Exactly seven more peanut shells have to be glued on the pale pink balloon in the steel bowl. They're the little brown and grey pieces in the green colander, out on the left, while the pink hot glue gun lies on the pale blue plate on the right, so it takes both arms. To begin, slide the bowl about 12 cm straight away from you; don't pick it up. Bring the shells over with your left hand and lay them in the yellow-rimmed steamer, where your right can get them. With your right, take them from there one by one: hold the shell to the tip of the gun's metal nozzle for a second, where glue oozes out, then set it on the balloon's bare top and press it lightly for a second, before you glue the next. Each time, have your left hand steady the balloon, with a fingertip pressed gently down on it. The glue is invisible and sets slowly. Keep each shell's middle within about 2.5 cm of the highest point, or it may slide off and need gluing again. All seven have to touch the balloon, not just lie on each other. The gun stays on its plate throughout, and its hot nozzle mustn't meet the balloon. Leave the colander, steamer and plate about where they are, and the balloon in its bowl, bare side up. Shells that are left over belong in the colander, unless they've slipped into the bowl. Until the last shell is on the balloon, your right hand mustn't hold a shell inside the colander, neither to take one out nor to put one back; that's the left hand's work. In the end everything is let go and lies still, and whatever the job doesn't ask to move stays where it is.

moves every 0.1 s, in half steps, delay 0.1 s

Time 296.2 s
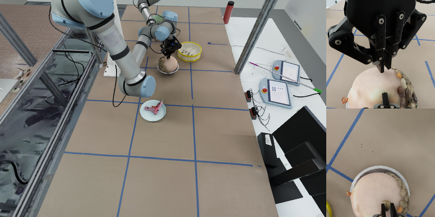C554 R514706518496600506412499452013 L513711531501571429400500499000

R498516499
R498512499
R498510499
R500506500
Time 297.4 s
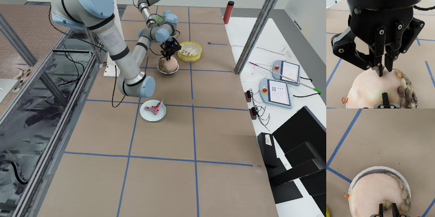C554 R514708518496600506412499452019 L513711531501571429400500499000

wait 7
R502494501
R502490501
R502486501
R503484499
R503482499
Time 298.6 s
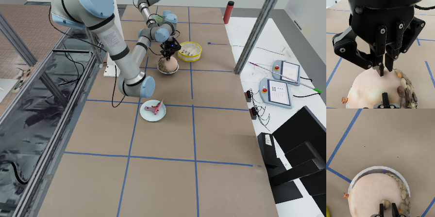C554 R514708518496600506412499452019 L513711531501571429400500499000

R503482499
R503484499
R504486500
R504490501
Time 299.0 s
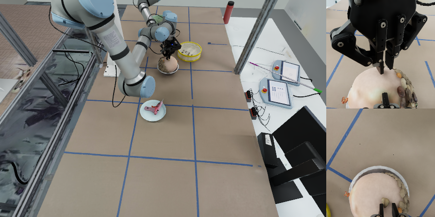C554 R513706518496600506412499452019 L513711531501571429400500499000

R504492501
R504494501500500500480
R502496501500500500480
R503496499500500500480
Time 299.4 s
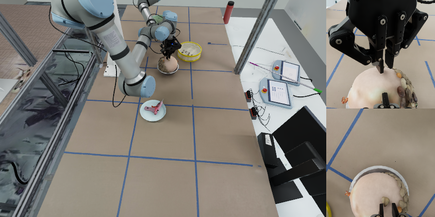C554 R514705518496600506412499452019 L513711531501571429400500499000

hold
R502500501500500500495
R500500500
hold
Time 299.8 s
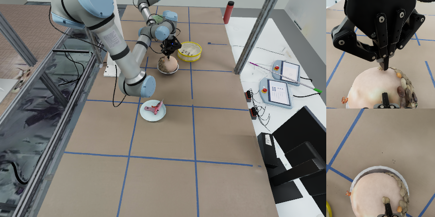C554 R514705518496600506412499452000 L513711531501571429400500499000

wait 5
R500504500
R500506500
R500508500
R500510500
R498510499
R498508499
R498508499
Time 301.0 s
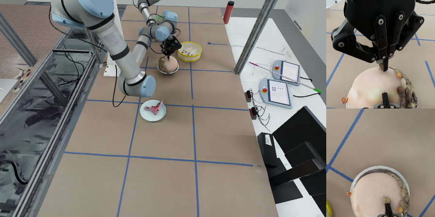C554 R514706518496600506412499452000 L513711531501571429400500499000

R498510499 L500502500
R498510499
R498510499 L500504500
R498510499
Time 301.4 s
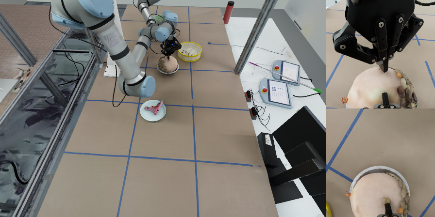C554 R514706518496600506412499452000 L513711531501571429400500499000

R498510499
R500508500
R500506500
R500506500
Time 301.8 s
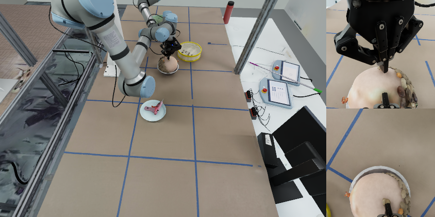C554 R514707518496600506412499452000 L513711531501571429400500499000

R498506499
R498504499
R498504499
R498504499
R498504499
R498504499
R498504499
R498504499
R498504499
R498504499
R498504499
R498504499
R498504499
R498504499
R498504499
R496504499
R499488497 L498484499
R499472497 L498468499
R499432508497516501522 L498444538
R499394523496532499522 L498422579
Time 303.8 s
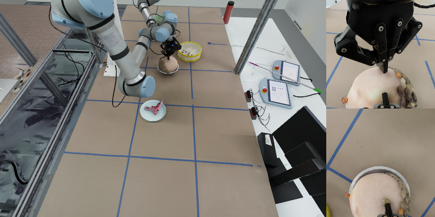C554 R514707518496600506412499452000 L513710531501571430400500499000

R502402522498530499522 L501432578
R501424520498524499522 L501448563
R502454512498514499507 L501468539
R502474505500508500500 L503482520
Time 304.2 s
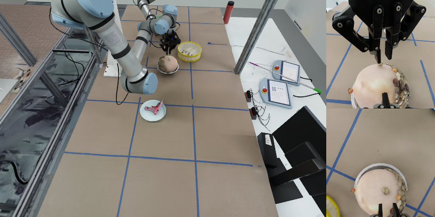C554 R514696520496600505408498462022 L513703539501571430400500499000

R501486503 L503490508
R502492501
R502494501 L502502494
L501506492
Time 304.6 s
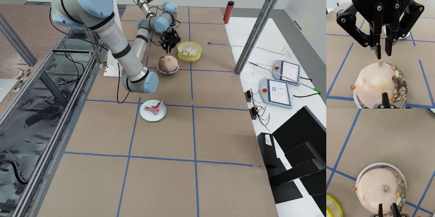C554 R514694521496600505407498464022 L513700542501571429400500499000

L499506491
L500506494
L498504495
L497504497
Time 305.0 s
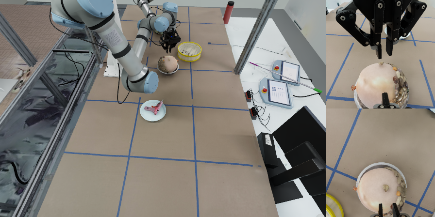C554 R514694521496600505407498464022 L513700541501571429400500499000

L496502499
hold
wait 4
L510488534
L529462615
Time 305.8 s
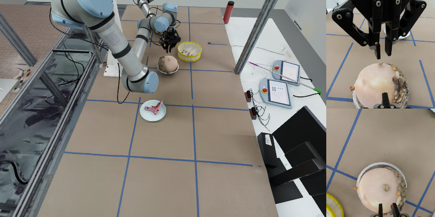C554 R514694521496600505407499464022 L513701541501571429400500499000

L543424715
L541428699
L528398757
L517420694
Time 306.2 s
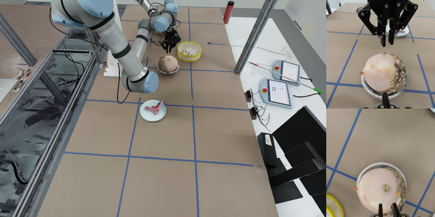C554 R514694521496600505407499464022 L517694563501571429400500499000

L501404714
L491414684
L490432638
L491454591
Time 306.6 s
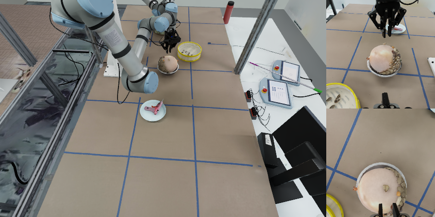C554 R514694521496600505407499464022 L517683587501571429400500499000

L495474550
L499486525
L500494511
L502498505
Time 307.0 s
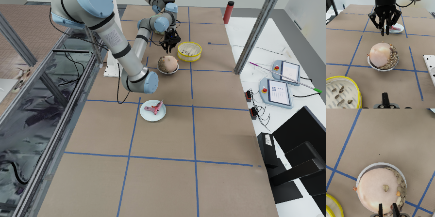C554 R514694521496600505407498464022 L517680593501571429400500499000

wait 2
L501502496
L501502496
L501502496
L501502496
hold
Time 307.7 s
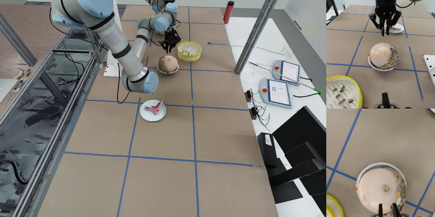C554 R514694521496600505407498464022 L517680593501571429400500499000

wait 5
R504502506
R514510519501506498500
R529522540501514498500
R549538567500526496500
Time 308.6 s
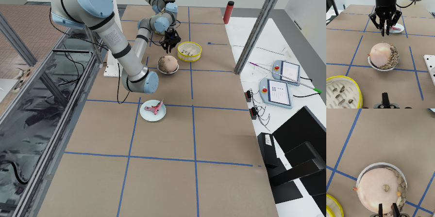C554 R515694521496600505406499465022 L517680593501571429400500499000

R566552593500536496500
R582566617501546496500
R594576637502556494500
R602584653504564495500
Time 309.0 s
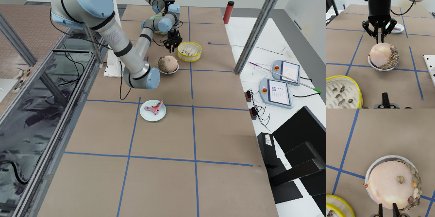C554 R522700531499600506402500478022 L517680593501571429400500499000

R607588663505570493500
R607590670507576494500
R602590670507580494500
R597586666509582495500
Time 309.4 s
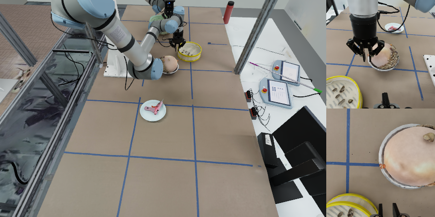C554 R535711550503600507400503506022 L517680593501571429400500499000

R589582659510582496500
R578574650512580496500
R568566637512578496500
R557556622512574496500
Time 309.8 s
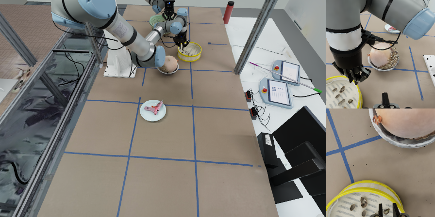C554 R547722571508599509410504543022 L517680593501571429400500499000

R546548607512568496500
R537538590512562498500
R526530575512552498500
R519522559509542499500
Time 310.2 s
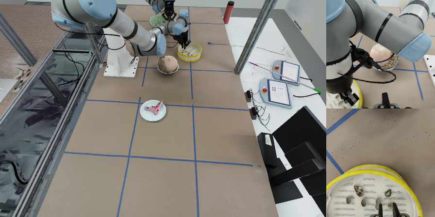C554 R552727582512599511423502564022 L517680593501571429400500499000

R511514541507530499500
R507508526504520500500
R504502517503512499500
R501500509502506501500
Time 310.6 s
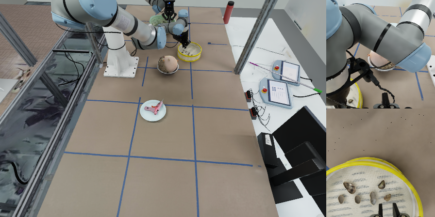C554 R554730588514598512434500575022 L517680593501571429400500499000

R500498506
R500498504
R499498504
hold
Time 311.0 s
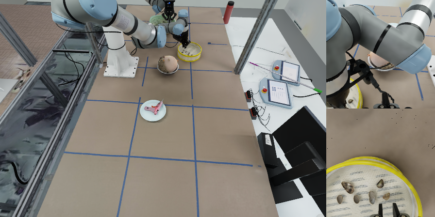C554 R554730588514598512435500576022 L517680593501571429400500499000

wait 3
R501506498500494500500
R499510497500490500500
R499512497500490500500
R498516495500488500500
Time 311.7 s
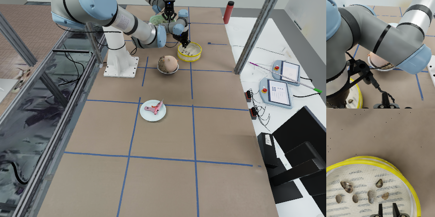C554 R554730589514598513434500575022 L517680593501571429400500499000

R499518493500488500500
R499518493500488500500
R499518493498490499500
R499518491498494499500
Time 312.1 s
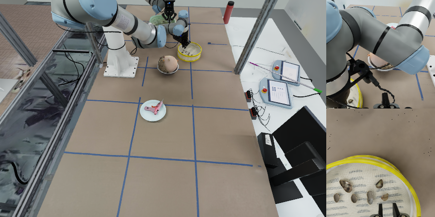C554 R553731589513598514430499571022 L517680593501571429400500499000

R499518491
R499518493
R500516496
R500516496
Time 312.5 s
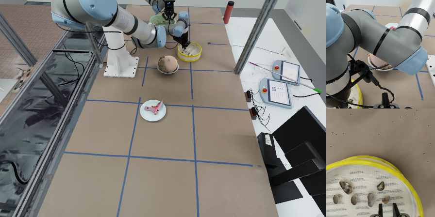C554 R553733588513598514429500570022 L517680593501571429400500499000

R501514498
R500510500
R500508500
R500508500
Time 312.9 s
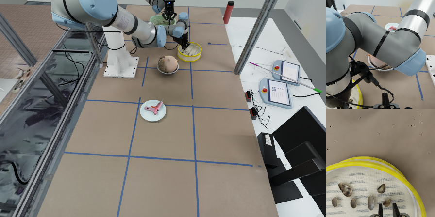C554 R553734588513598513429500570022 L517680593501571429400500499000

R500508500
R500510500
R500508500
R500508500
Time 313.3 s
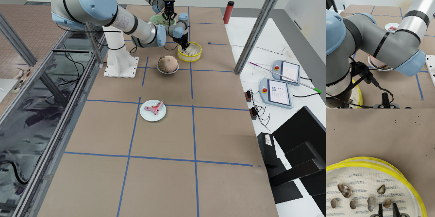C554 R553735588513598513428500570022 L517680593501571429400500499000

R500508500
R500508500
R500508500
R500506500
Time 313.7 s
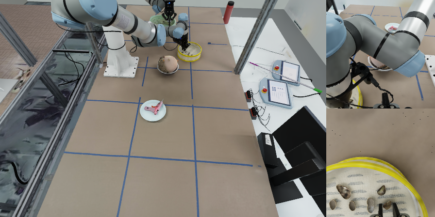C554 R553736588513598513428500570022 L517680593501571429400500499000

R500506500
hold
hold
hold
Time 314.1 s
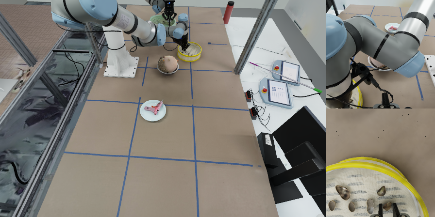C554 R553736588513598513428500570022 L517680593501571429400500499000

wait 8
R500502500
hold
hold
hold
hold
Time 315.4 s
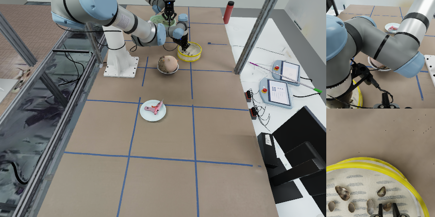C554 R553737588513598513429500570022 L517680593501571429400500499000

hold
hold
hold
R500502500
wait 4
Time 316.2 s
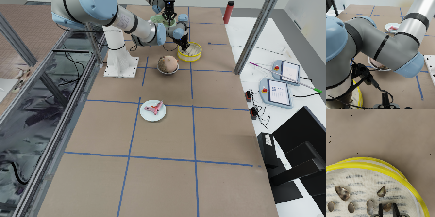C554 R553737588513598513428500570022 L517680593501571429400500499000

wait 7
R499498497
hold
hold
R500502496500500500478
R500504496500500500478
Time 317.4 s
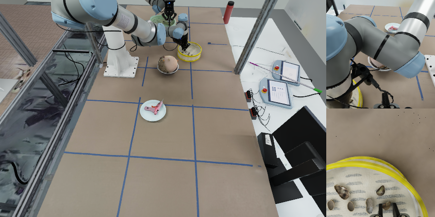C554 R553737588513598514428500570022 L517680593501571429400500499000

R501504496500500500478
hold
R501502498500500500487
R501502498500500500487
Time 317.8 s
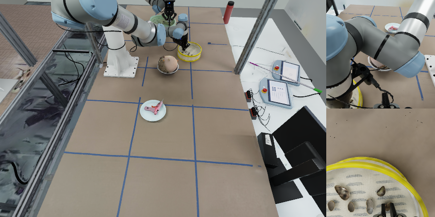C554 R553737588513598514428500570013 L517680593501571429400500499000

R501502498500500500487
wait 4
R501474498
R500444496
R494410476497498501490
R490382455497494503490
R481374423494488504490
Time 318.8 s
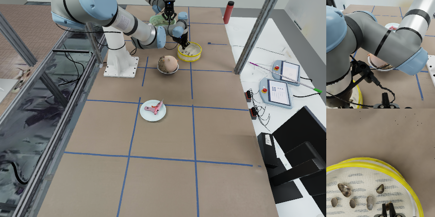C554 R552730587513598513428500569010 L517680593501571429400500499000

R470376397491484505490
R463384377491482507490
R458388367489480506490
R458392363488478508490
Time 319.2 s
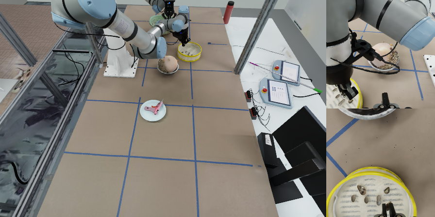C554 R549718577510599511424500565010 L517680593501571429400500499000

R457394360488478508490
R458394358488478508490
R456394357490478509490
R456396357491478507490
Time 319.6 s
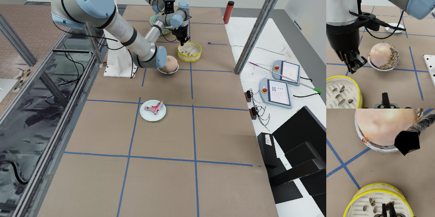C554 R544705561506600507418501558010 L517680593501571429400500499000

R455396359491478507490
R457396360489478506490
R457396360489478506490
R469420395491482505490
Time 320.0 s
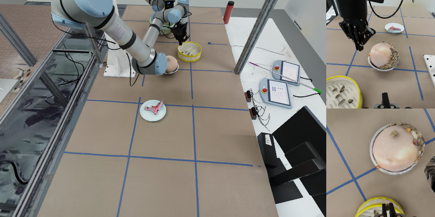C554 R538693544502600503413500550010 L517680593501571429400500499000

R480446427494488504490
R489468459497494503490
R497484480
R500490489
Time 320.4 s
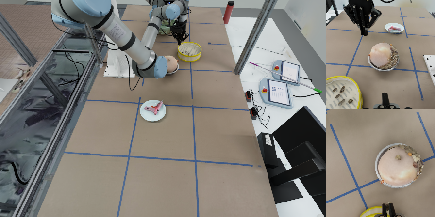C554 R535685533500600500410500545010 L517680593501571429400500499000

R501494496
R503496499
hold
hold
